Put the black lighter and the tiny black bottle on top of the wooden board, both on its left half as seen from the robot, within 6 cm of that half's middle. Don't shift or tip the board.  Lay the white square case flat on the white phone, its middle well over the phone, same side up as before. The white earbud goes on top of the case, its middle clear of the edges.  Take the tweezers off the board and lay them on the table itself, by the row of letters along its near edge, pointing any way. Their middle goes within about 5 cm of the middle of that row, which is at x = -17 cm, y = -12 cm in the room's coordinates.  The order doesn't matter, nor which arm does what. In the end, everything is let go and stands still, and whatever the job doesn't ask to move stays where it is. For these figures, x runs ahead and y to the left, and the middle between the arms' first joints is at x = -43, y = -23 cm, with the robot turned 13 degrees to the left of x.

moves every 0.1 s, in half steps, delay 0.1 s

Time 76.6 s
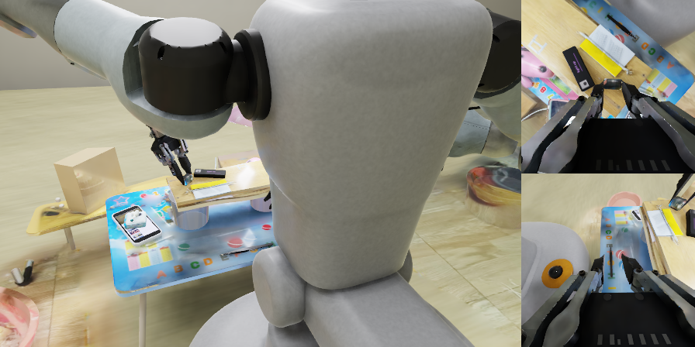C530 R503635453429566473465500594029e638592435 L454637481538590482451503413029e409521420

hold
hold
L500500500500500500515
L500500500500500500515
L500500500500500500512
L500500500500500500505
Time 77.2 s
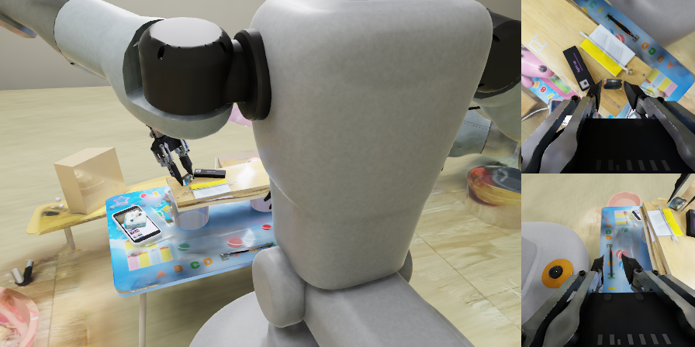C530 R503635453429566473465500594029e638592435 L454637481538590482451503413040e409521420

hold
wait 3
L500488500
L500476500
L501470498
L504470495
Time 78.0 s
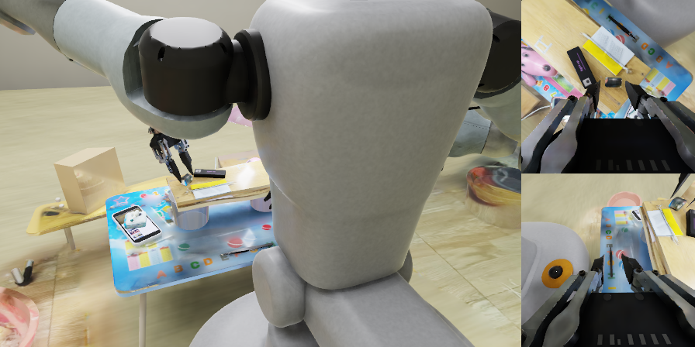C530 R503635453429566473465500594029e638592435 L454634481538591482452503412043e409520419

L506470493
L506470495
L506472495
L504472495
L504480495
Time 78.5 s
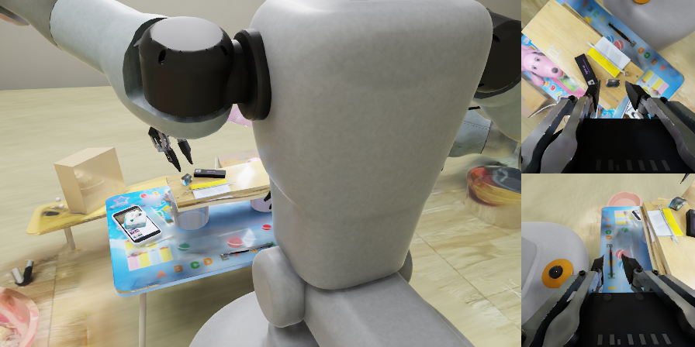C530 R503635453429566473465500594029e638592435 L454627481538591482452503412043e409516418

L504492495
L504500493
L504502493
L504500493
L503500497
